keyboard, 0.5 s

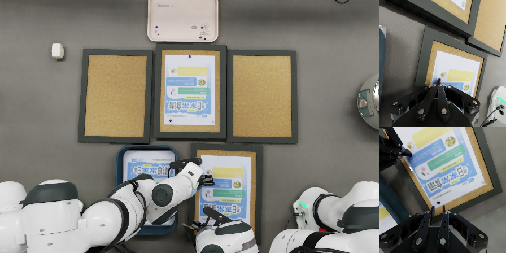R 70 1199 -289, 1 100 -2, 87 -1 -48, 26. L 67 1241 -98, 42 90 8, 89 -43 17, 0. Camera 1267, 0 100 9, 100 0 0

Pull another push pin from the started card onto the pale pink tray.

R> a1 f13 s1 x1
